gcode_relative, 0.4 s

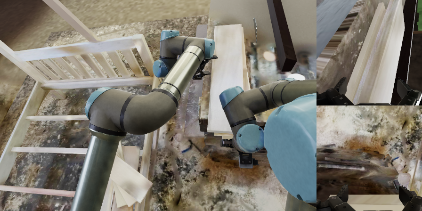R 355 -159 4, 33 -6 -94, 19 98 0, 87. L 756 -154 69, 32 -80 -51, 18 -47 86, 87. Camera 13 11 861, 58 13 -80, -10 -97 -23

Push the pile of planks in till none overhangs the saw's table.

T1 G91 G1 X6.5 Y-1.2 Z0.0 A0.0 B0.0 C0.0 S87.6
T2 G91 G1 X-7.0 Y17.7 Z11.8 A0.0 B0.0 C0.0 S87.6
